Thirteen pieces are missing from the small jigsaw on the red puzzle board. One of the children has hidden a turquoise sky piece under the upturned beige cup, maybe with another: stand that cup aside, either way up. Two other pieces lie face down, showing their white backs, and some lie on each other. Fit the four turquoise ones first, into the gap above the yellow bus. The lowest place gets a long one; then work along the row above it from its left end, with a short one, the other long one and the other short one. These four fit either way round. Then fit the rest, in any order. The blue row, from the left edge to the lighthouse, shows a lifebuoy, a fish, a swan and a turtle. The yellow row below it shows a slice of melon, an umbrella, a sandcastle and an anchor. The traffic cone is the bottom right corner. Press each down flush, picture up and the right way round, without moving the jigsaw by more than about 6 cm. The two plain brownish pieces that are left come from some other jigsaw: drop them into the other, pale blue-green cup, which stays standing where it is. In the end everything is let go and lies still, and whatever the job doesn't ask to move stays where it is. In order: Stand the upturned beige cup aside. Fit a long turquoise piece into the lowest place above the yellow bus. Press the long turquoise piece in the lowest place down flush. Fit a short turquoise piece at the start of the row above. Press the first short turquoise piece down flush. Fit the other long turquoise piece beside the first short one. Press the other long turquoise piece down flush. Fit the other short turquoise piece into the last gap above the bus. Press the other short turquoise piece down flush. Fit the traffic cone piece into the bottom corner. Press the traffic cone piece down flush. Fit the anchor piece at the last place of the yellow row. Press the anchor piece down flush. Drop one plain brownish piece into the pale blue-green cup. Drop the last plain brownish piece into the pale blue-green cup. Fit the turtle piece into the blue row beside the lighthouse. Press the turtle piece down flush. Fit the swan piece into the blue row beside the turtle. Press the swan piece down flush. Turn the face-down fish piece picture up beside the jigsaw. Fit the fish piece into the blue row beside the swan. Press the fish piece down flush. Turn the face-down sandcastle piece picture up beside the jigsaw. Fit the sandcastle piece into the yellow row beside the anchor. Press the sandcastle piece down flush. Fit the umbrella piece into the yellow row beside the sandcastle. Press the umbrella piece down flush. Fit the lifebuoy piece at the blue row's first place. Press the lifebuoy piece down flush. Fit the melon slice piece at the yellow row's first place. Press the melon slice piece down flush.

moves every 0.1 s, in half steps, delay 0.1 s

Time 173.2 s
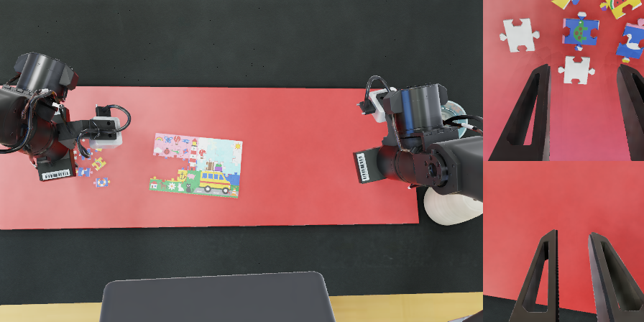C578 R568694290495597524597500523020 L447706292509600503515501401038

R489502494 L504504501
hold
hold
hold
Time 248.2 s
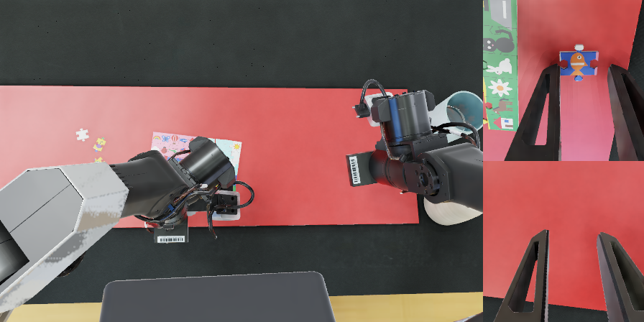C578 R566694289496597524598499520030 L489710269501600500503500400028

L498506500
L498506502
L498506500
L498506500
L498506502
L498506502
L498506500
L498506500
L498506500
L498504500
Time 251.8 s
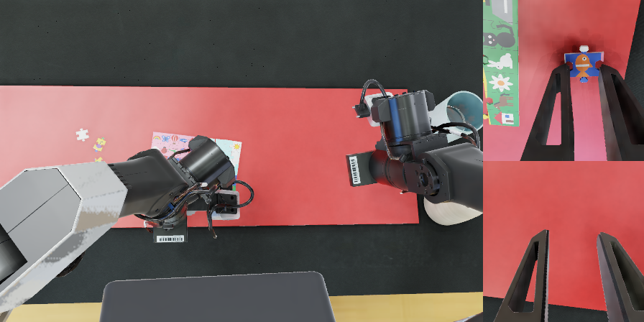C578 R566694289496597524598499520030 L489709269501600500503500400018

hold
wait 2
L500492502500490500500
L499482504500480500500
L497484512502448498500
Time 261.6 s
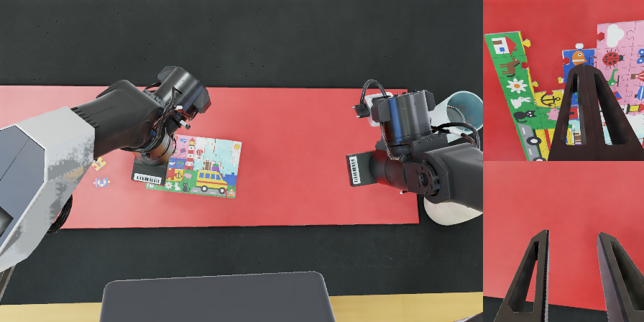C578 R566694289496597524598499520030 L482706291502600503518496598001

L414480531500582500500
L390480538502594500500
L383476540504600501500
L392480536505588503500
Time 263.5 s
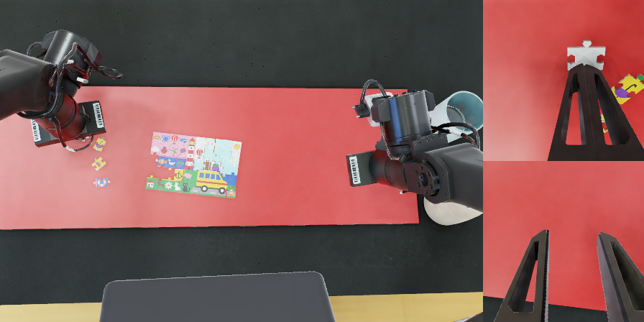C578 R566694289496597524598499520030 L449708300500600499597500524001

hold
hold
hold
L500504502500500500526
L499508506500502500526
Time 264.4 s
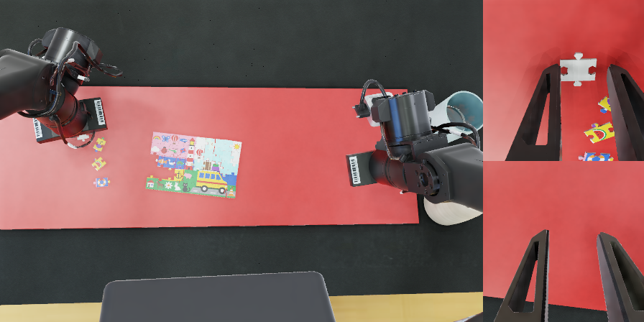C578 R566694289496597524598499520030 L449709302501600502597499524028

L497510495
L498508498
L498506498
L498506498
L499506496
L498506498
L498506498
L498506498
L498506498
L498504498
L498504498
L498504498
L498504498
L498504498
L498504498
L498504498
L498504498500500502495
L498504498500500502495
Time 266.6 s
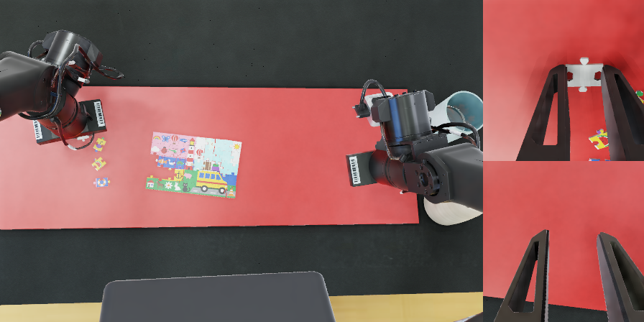C578 R566694289496597524598499520030 L449710302500600502597499524020

L500504498498500500495
L500504498500500500495
L500504498498500500495
L500500498498500500508
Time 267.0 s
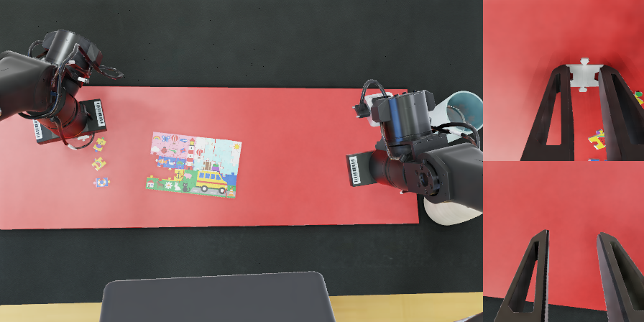C578 R566694289496597524598499520030 L449710302500600502597499524018

L500496498
L500490498
L500486498
L502486500
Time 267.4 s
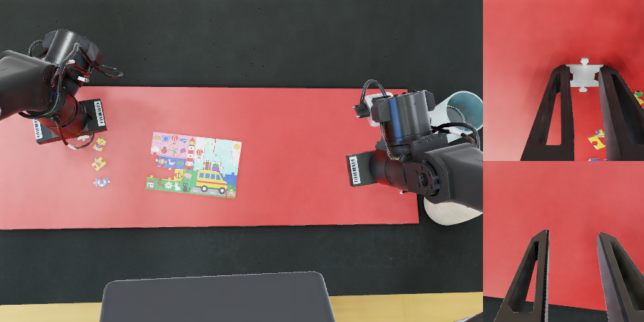C578 R566694289496597524598499520030 L449710302500600501597499524018

L502484500
L502484502
L502484502
L503484505
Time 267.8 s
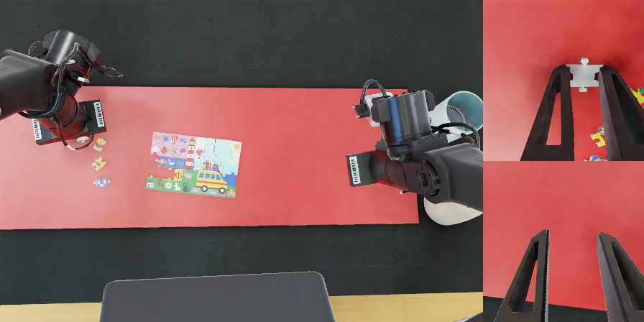C578 R566694289496597524598499520030 L449710301500600500597500524018

L503484505
L503484507
L505484507
L503488505
L503492503
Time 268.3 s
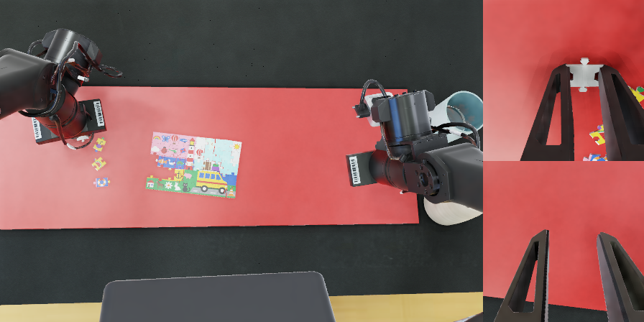C578 R566694289496597524598499520030 L449709302500600500597500524018

L502494500
hold
hold
hold
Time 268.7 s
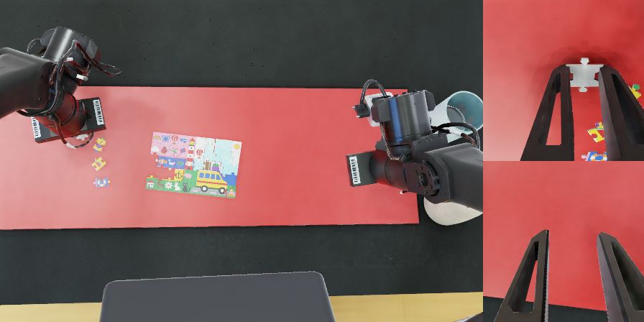C578 R566694289496597524598499520030 L449708302501600501597499524018

hold
R500500500502500500505 L502498500502506500500
R500498500502500500505 L504498501504512501500
L510494502510532502500
L513490505514550501500
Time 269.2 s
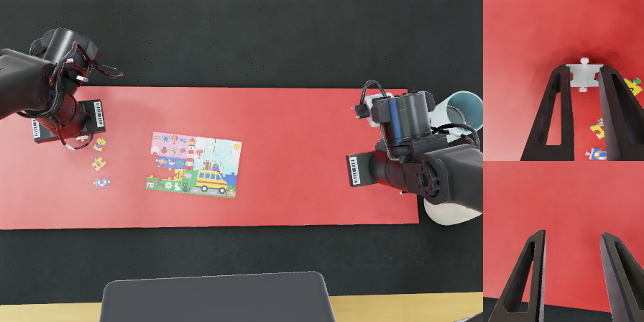C578 R566694289496597525598499520034 L449708302500600502599499516018

L519486506516558499500
L519484506519560498500
L520482504519562496500
L520482504518562494500
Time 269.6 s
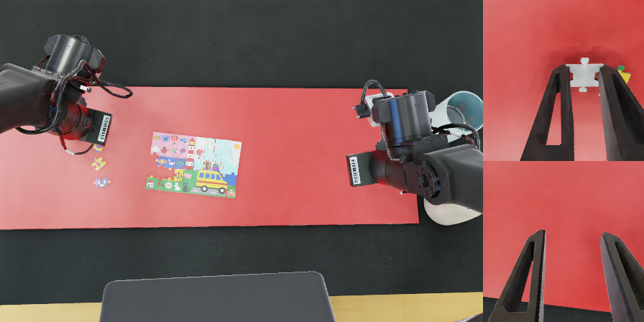C578 R566694289495597525598499520034 L453706303504599512596500473018

L520482504516560491500
L520484504516560491500
L517484506515560489500
L515484505513560486500
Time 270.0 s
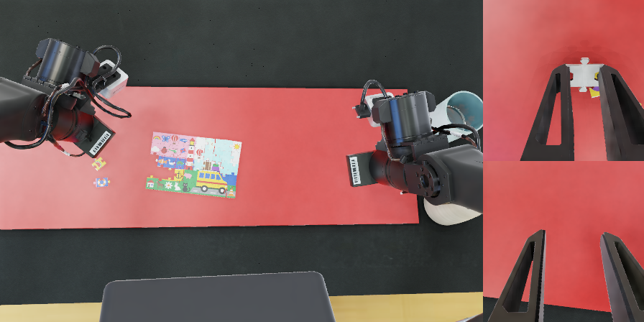C578 R566694289495597525598499520034 L457703303518597518573499432018

L513484507511560486500
L513486507509558486500
L514486509507558485500
L515490507505558485500
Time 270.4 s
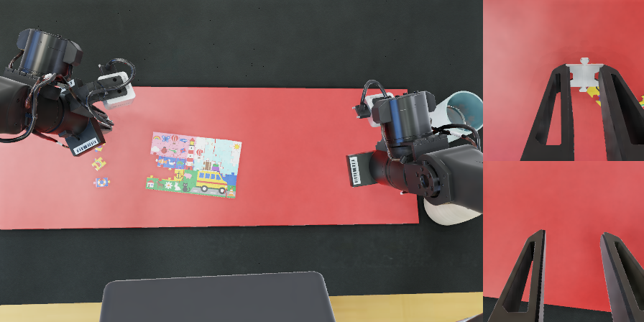C578 R566694289495597525598499520034 L461699304536592514535501406018

L515494507501548484500
L515494507501536484500
L515494507501518484500
L517494508499504485500
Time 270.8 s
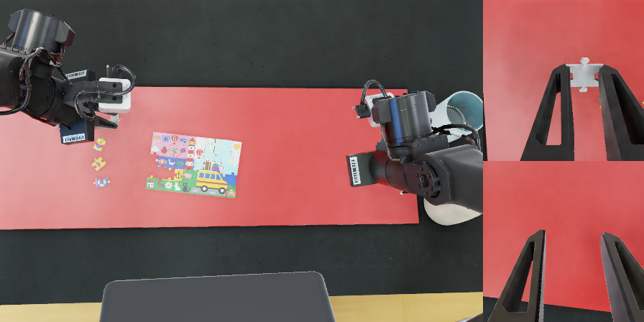C578 R566694289495597525598499520034 L465696305550587503503502400018

L515492507499500485500
L517492508499500484500
L515492507499500484500
L517492508501500484500
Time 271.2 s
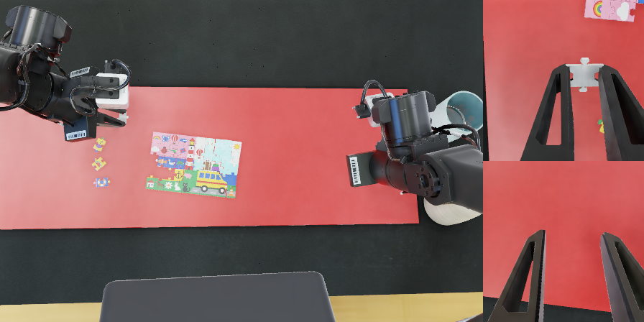C578 R566694289495597525598499520034 L469693305559580501501500400018

L517490508501500484500
L517490508501498484500
L515492505499498484500
L516492503499500484500
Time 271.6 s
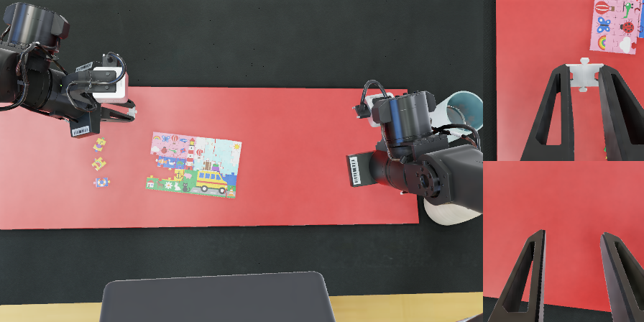C578 R566694289495597525598499520034 L473690306569572502501501400018

L515492505499500484500
L515494505499500484500
L515494505499498484500
L516494503499498484500
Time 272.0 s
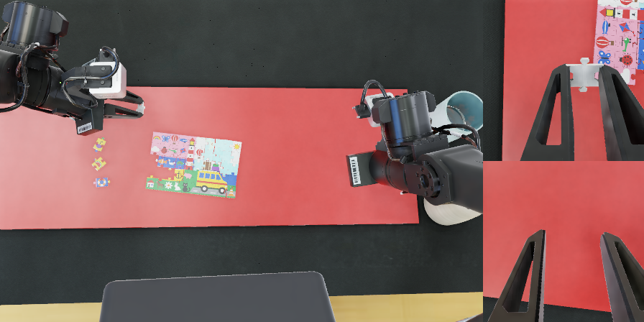C578 R566694289495597525598499520034 L476687307578563502501501400018

L516494503499500484500
L516494503499500484500
L517494506499500484500
L518494504499500484500
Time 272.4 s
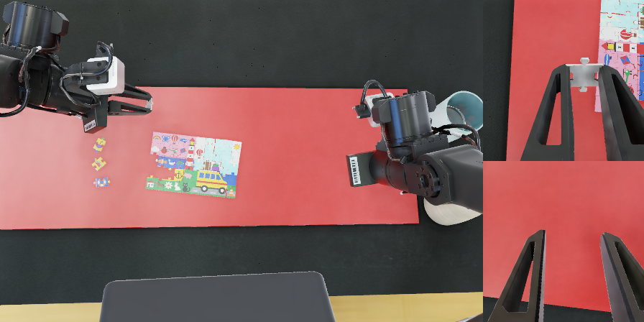C578 R566694289495597525598499520034 L480684308585553502501501400018

R489498504497498505500 L518494504501500484500
R478496506495498513500 L518494504501500484500
R446488523489496534500 L518492502499500484500
R420482532481494551500 L520492502499500484500
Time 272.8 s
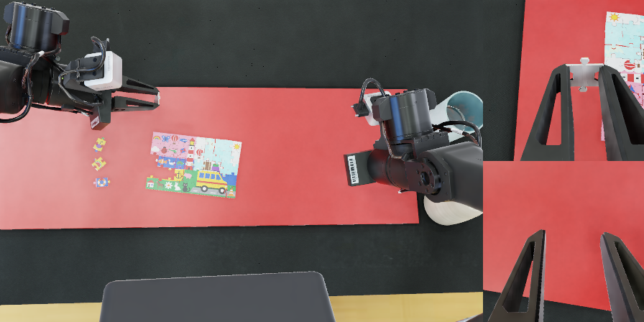C578 R562693289487597522597509522034 L483681309591542502502501400018

R407478544480496557500 L520494502499500484500
R403478543479496561500 L520494500499500484500
R403478545478496563500 L520496500499502484500
R405482543478498563500 L520494500501502484500
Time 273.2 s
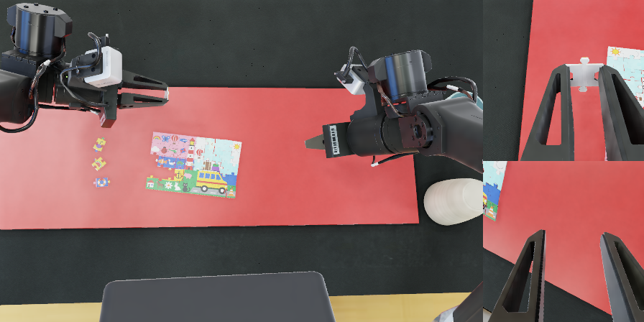C578 R542687295446584507583552522034 L487678310595530502502501400018

R403482543480500563500 L520494502501500484500
R401482542480500563500 L518494500499500484500
R399482542482500564500 L518500500499500484500
R398484539484502564500 L518502500501502484500
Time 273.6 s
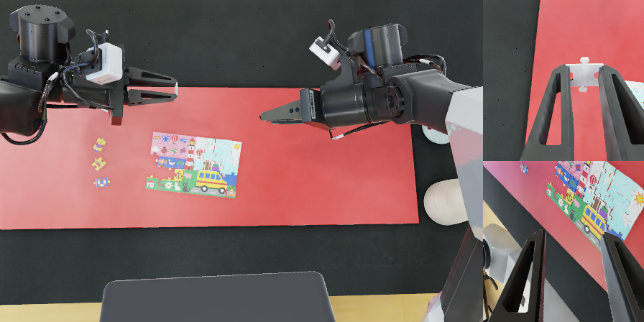C578 R522681304413550497549586510034 L490675311598518503503501400018

R403486534487502563500 L520508500501502484500
R404486527489502563500 L520510500499500484500
R426492519491502551500 L519514498499500484500
R439492507493500541500 L519516498501502486500
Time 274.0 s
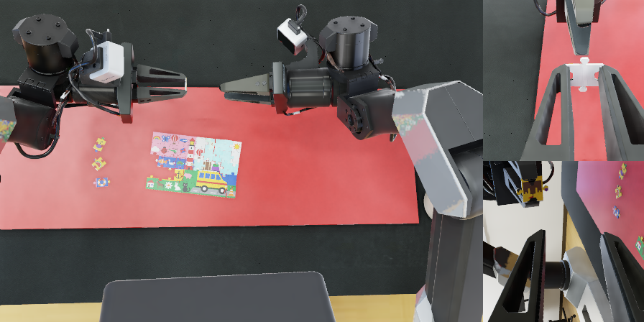C578 R507677312401516499516599502034 L494673312600506503503501400018

R460498498496498528500 L515516499500502492500
R477504491499496516500 L509514498499500496500
R491510492 L504508499
R498508498 L502506498
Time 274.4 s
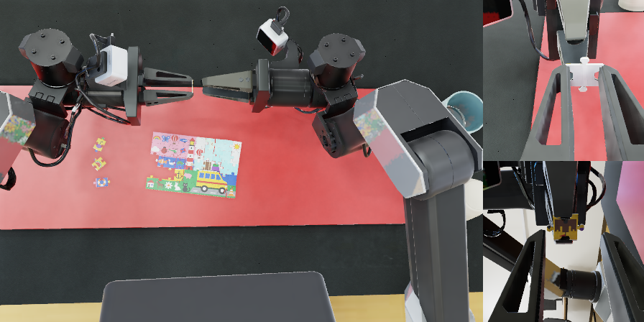C578 R500675312400500498500600499034 L496674312600500502502501400018

R500504500 L502506498
L502504498
hold
hold
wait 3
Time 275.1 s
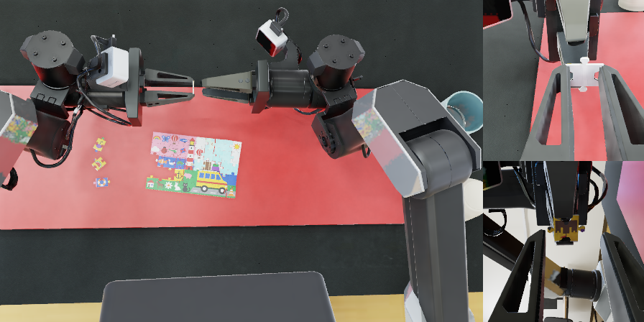C578 R500676312400500498500600499034 L496675312600500502502501400018

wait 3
R497500497
R495498497
R487496495
R481494492
R479494493
R482496498
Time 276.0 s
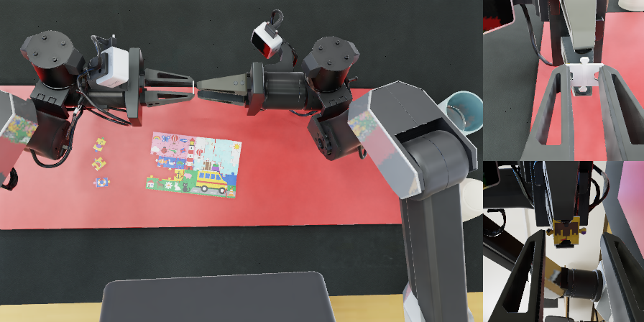C578 R498676311400500497500600499034 L496675312600500502502501400018

R486496499
R489498502
R494500501
R496500501
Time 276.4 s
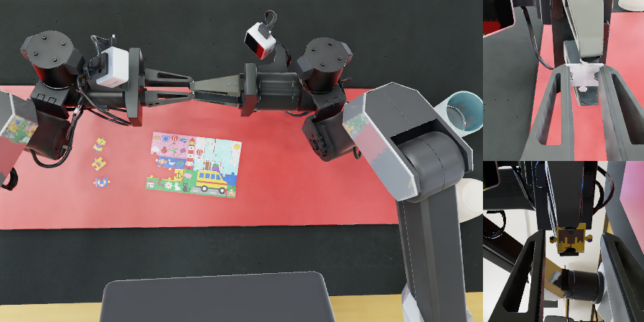C578 R496675310400500497500600499034 L496675312600500502502501400018

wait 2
R500498502500502498495
R500500502500502498495
R498498500502500500495
R500498500502500500495
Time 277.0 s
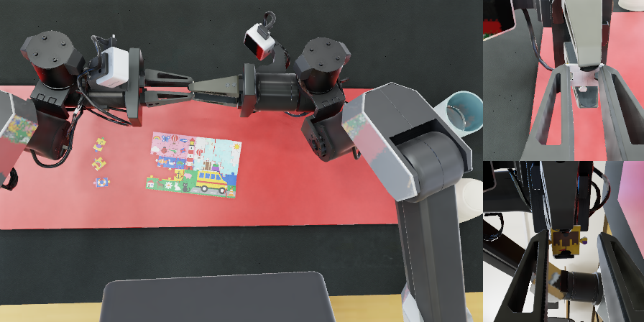C578 R496676310400501498501600498030 L496675312600500502502501400018

R500498500502500500495
R500498502500500500495
R500500500500500500495
R500500500500500500495
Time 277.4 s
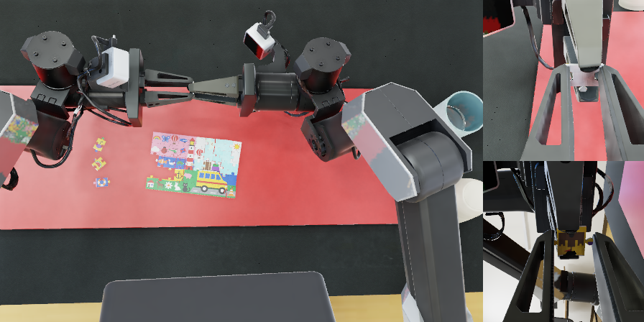C578 R496676311400500498500600499023 L496675312600500502502500400018

R500500500500500500495
R500500500500500500495
R500500500500500500495
R500500500500500500495
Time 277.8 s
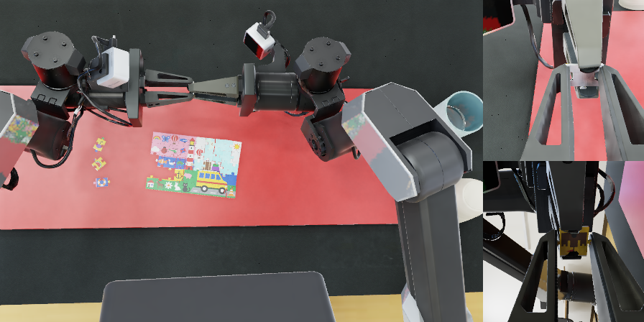C578 R496676311400500498500600499021 L496676312600500502502500400018

R500500500500500500509
hold
hold
hold
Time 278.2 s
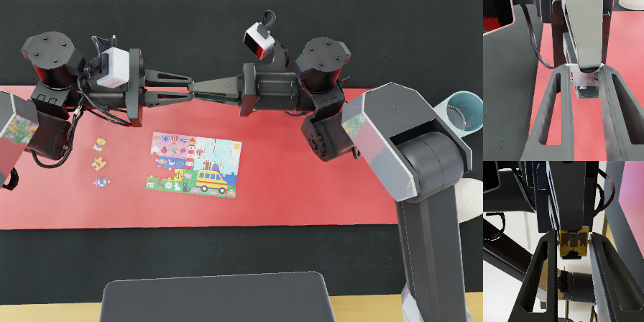C578 R496676311400500498500600499021 L496676312600500502502500400018

L500500500500500498514
L500500500500500500514
L500504500500500500508
hold
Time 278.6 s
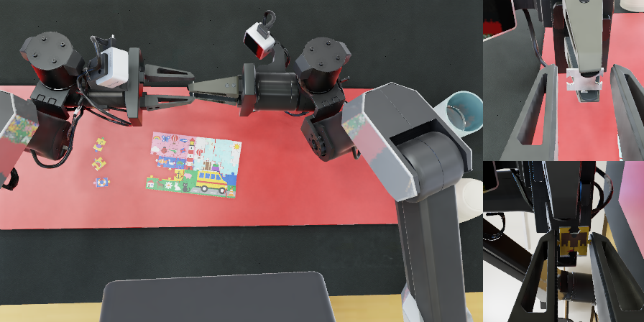C578 R496676311400500498500600499021 L496675312600500503503501400031

hold
hold
L489504496501494506500
L477508493499486514500
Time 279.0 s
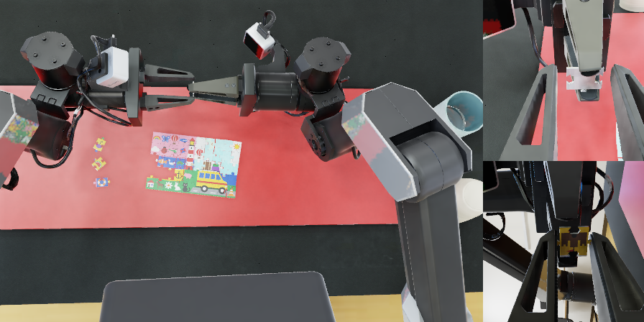C578 R496676311400500498500600499021 L496675312600500503503501400031

L435514478492462535500
L399516466489442553500
R499504496499500496500 L375510451479434559500
R498506491500500490500 L372504448475430560500
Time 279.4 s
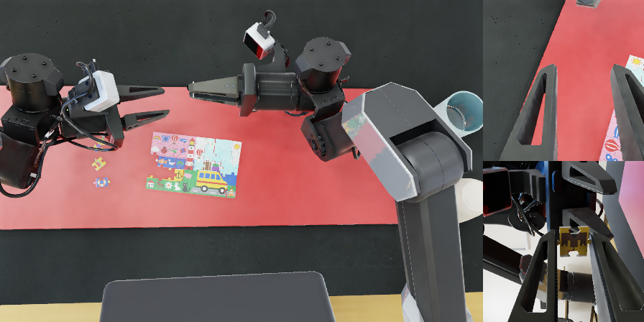C578 R496676310400501498501600499021 L483683308590530532533499406031

R496514472500500471500 L371506444468430556500
R495522458501500457500 L373506442461430551500
R494524441499498447500 L375508445454430543500
R493528439500498443500 L378510447451432537500
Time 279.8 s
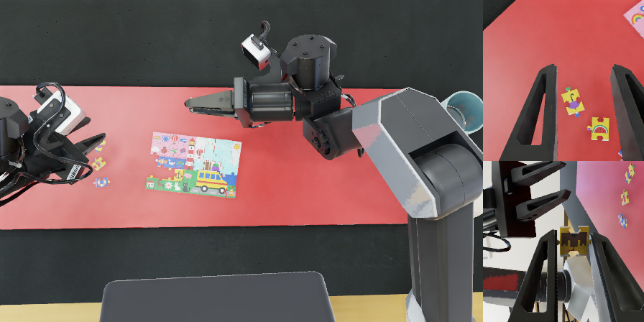C578 R495682305403525499525597500021 L456689297545572552577499436031

R491528437498496442500 L383512455449434530500
R489526438500496443500 L386514457446436523500
R488528440502496443500 L421510475462456514500
R486528440502496443500 L453506488478474508500
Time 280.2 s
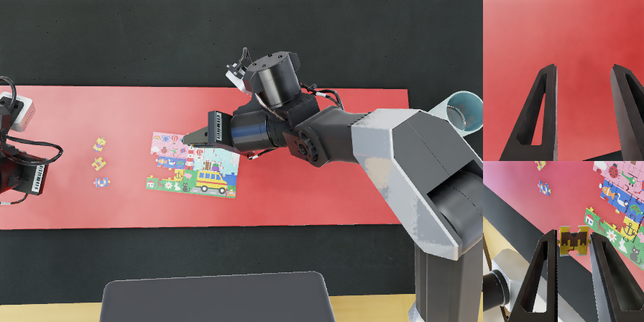C578 R495691293423564498564577500021 L434693287509594533597499476031

R486528440502498443500 L480506496489488502500
R485530437502498443500 L490504500
R487534438502496443500 L496502501
R487540436500496441500
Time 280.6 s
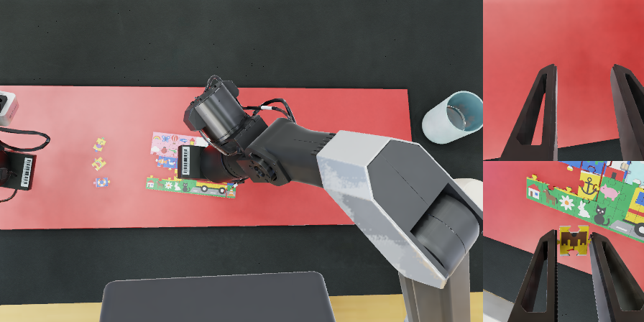C578 R494697282457590500590543501021 L430694287505596527599500484031

R486540440500496445500
R484540441499496449500
R488540461500498463500
R489540477500498480500
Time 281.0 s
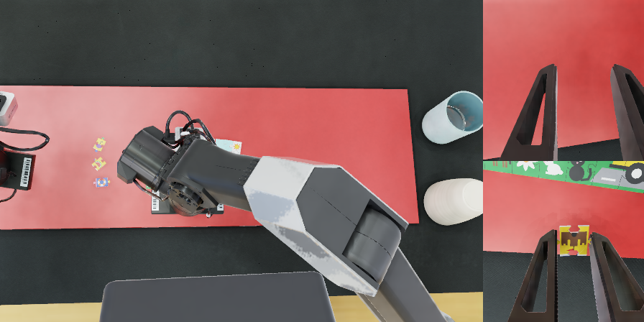C578 R493704270494600500600506503021 L429694287504596527599500484031

R497528493500500492500
R498518500
R500510502
R500508502
